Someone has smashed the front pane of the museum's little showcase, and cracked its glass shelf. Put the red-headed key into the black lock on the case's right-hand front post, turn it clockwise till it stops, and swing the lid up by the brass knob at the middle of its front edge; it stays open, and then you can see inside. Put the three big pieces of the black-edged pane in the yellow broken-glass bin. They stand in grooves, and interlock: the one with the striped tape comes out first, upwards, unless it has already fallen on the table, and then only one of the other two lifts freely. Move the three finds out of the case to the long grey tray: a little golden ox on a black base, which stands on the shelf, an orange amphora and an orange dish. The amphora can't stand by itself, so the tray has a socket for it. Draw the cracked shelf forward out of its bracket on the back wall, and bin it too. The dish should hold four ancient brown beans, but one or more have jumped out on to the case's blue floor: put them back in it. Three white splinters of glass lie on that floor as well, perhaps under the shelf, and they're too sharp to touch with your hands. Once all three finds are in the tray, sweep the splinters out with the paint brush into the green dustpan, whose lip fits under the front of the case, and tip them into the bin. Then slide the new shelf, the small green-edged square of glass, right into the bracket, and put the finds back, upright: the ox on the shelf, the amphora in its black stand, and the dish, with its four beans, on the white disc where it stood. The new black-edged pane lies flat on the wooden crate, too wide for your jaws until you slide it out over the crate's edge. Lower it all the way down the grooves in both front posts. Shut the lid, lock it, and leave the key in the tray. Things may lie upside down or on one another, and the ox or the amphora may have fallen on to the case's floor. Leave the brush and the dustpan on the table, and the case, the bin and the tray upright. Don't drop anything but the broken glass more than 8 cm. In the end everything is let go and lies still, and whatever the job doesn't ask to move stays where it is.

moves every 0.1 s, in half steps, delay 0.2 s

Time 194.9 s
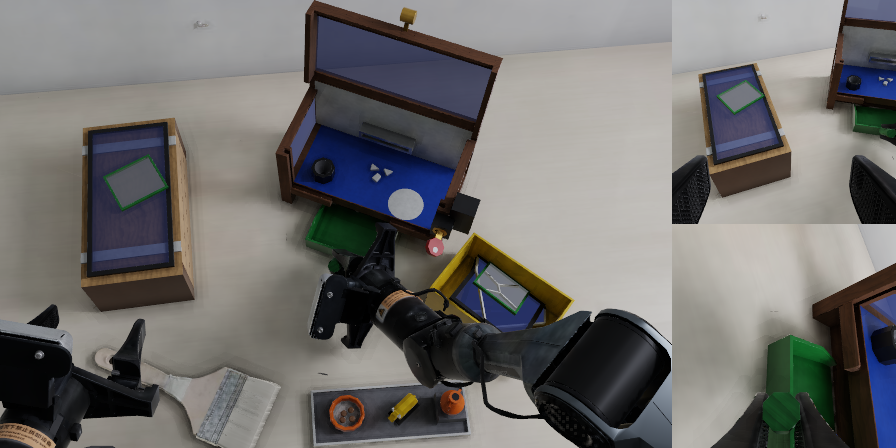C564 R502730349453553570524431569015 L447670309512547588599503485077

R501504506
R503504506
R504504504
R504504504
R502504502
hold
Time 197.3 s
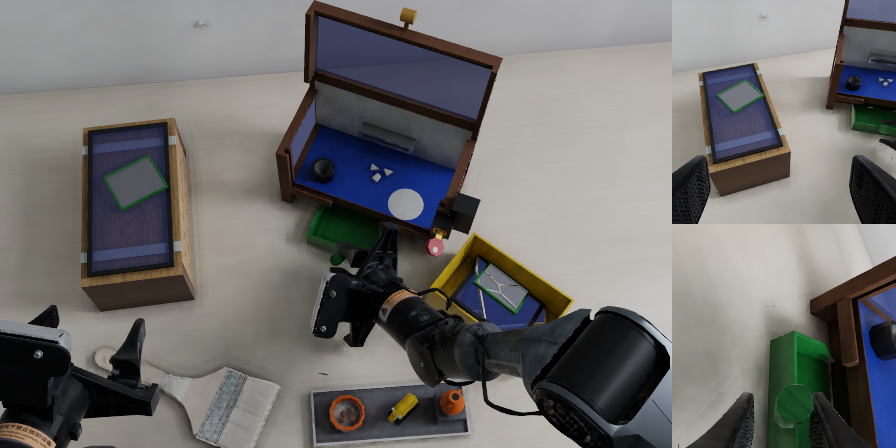C564 R503730349453553571525431568030 L447671309511548587599500487077

R525448475491506509500 L498540522472482479495
R537436476486508515500 L497548524466478476495
R545432479484510520500 L498552522465476474500
R536454486484510514500 L498536516474482481500
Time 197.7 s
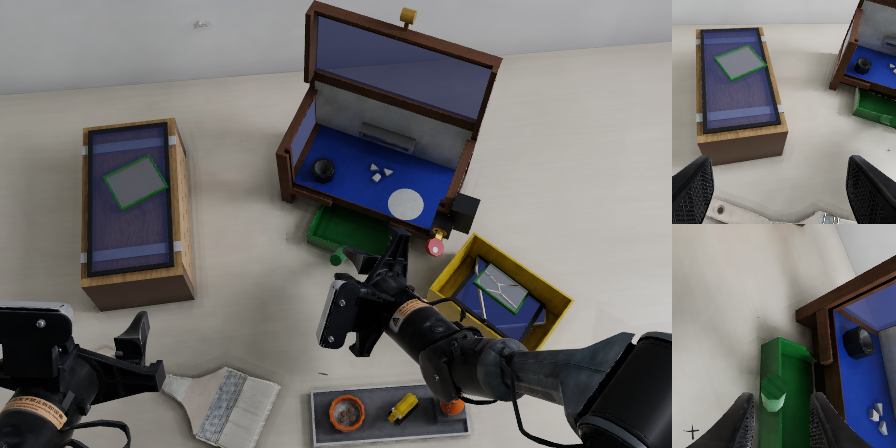C564 R505720344451551571528432568030 L446678312509560580599489496073

R536458482484508514500 L499532512478484484500
R539454476484508514500 L499528512480484484500
R547446473484510518500 L499532512478482484500
R551444471484510520500 L499536512476480483494
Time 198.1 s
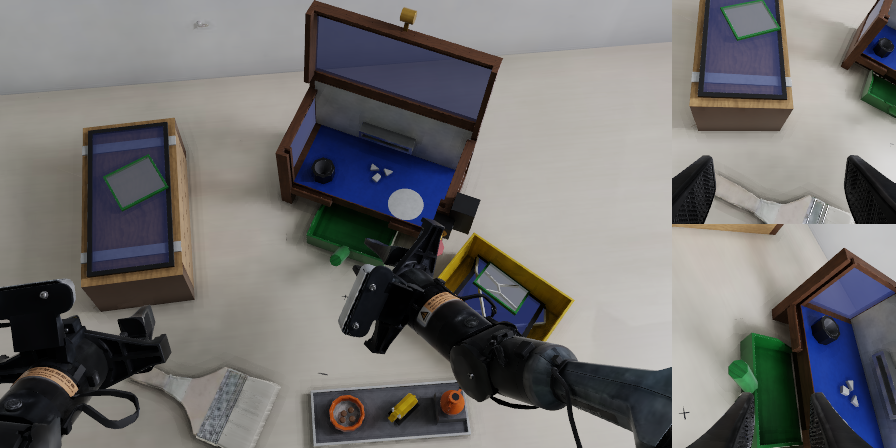C564 R511710342450550571539440570030 L446685314508571570598480509072

R556444468484512520500 L501536512476480483494
R558448464482512520500 L499536510476480483500
R560450462482514520500 L499538510476478483500
R562454462482514520500 L499538508476478483500
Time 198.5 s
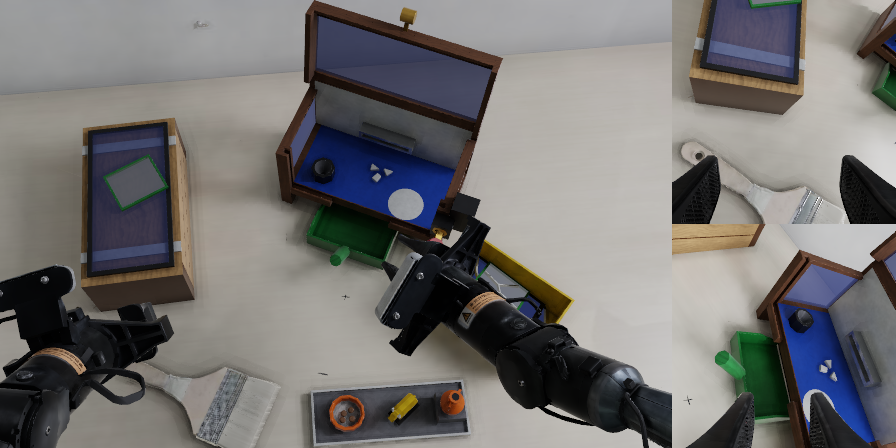C564 R520699337449549571551451571030 L445691316508578562594474521066

R562458462482514520500 L499538508475478485500
R564462463482518522500 L499538506473478485494
R566462463482520522500 L500542504471476485494
R558470468484518518500 L500536504475478485500
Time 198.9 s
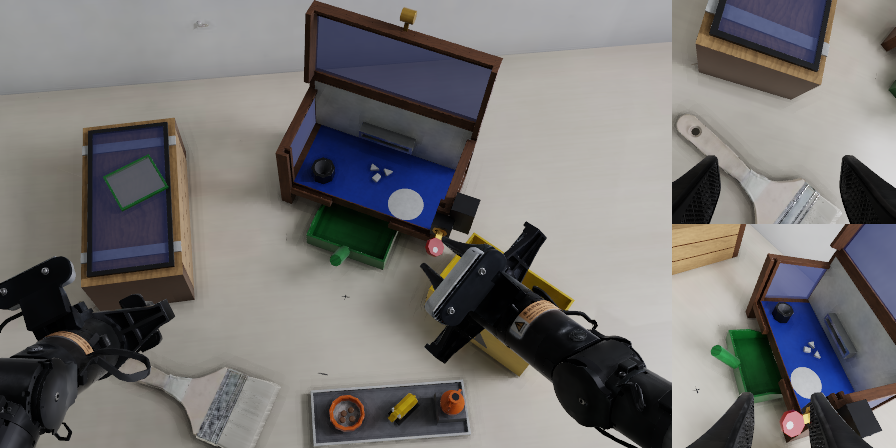C564 R530690332449548572563463568030 L445698317507585552589470536065

R559468472482522518500 L500540502473476485500
R563466473482526520500 L500544502471474485500
R553474477484522514500 L500536500475478487500
R554470482486524515500 L500538498475476487495
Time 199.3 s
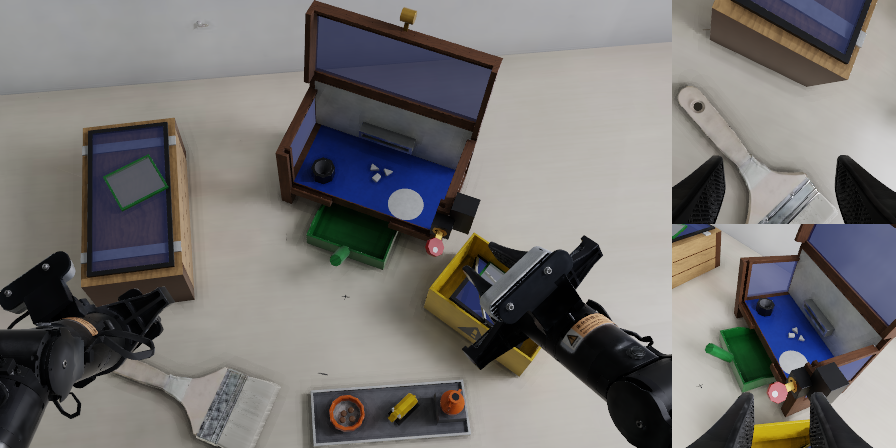C564 R540683328452547574575477562030 L444704317508591540581470551061

R562462485488528517500 L500542498471474487495
R548468487491522513500 L502534498477478489500
R552466485490526515500 L502538496475476489500
R556464484490528515500 L500540496473474489500
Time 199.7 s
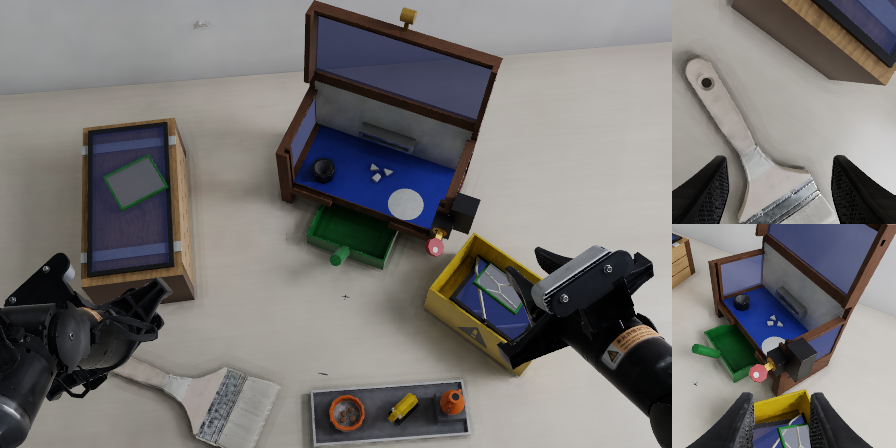C564 R550678325459548578585489551030 L444711317510595529572473564057

R548470487493524513500 L500534496477478491500
R527482493495514508500 L501538492473476491494
R511492495 L503540492471472491494
R504496498 L503534492475478493500
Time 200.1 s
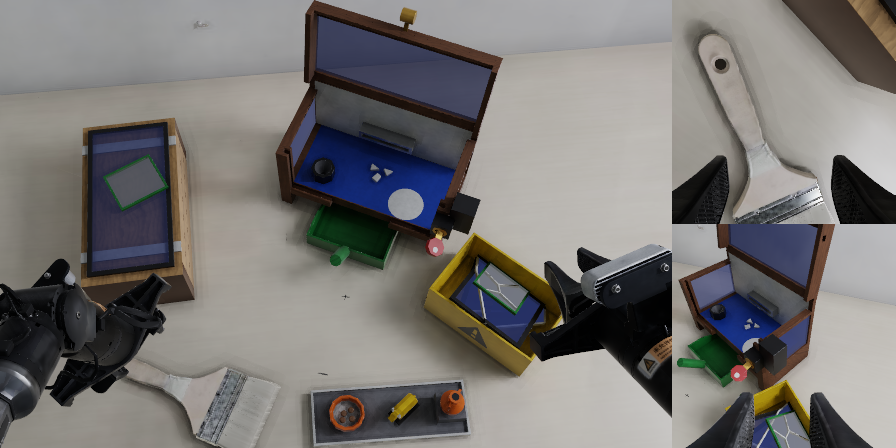C564 R557673323467548581592498539030 L444717317511598518562479576055

R502494498 L503530490477478493500
R502494498 L501528490479480494500
R500494498 L501526490479480494500
R500496498 L501522492482484496500
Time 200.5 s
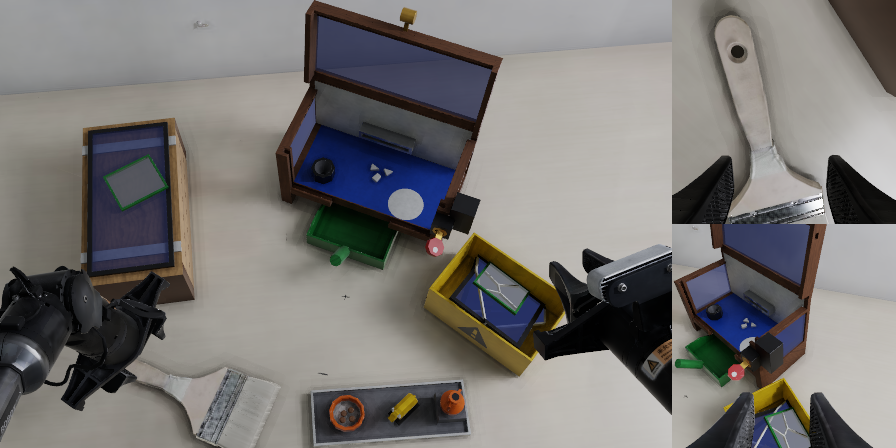C564 R558673323468548581593499537030 L444723316513599508551487585052

L503518492484486496495
L503518492484488496495
L503518492484488496500
L503518492484486496500
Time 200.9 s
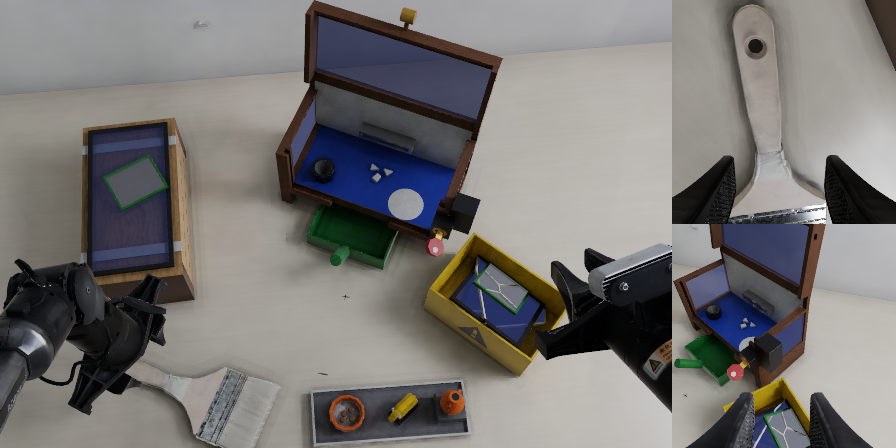C564 R559672323468548581593499537030 L444726315514599501544493590048

L503514492486488497500
L503510494490492497500
L502504496492496497500
L502502496494498499500
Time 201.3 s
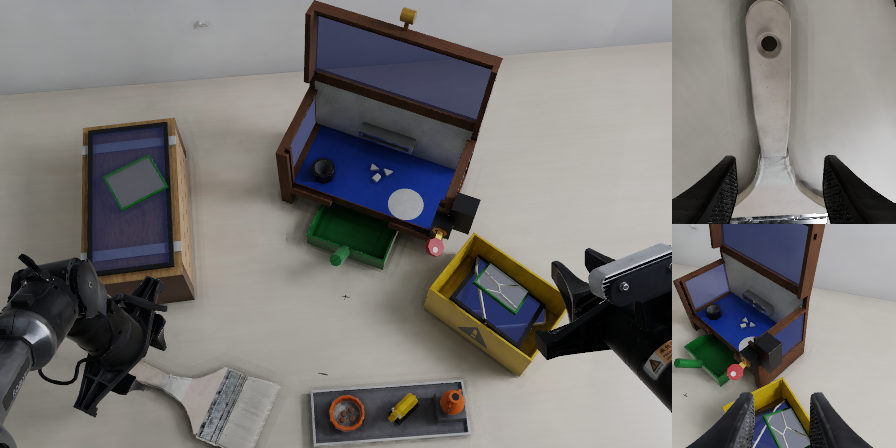C564 R559672323468548581593499537030 L444729314516599496539498592047

L502502496
L500502496
L500502496
hold
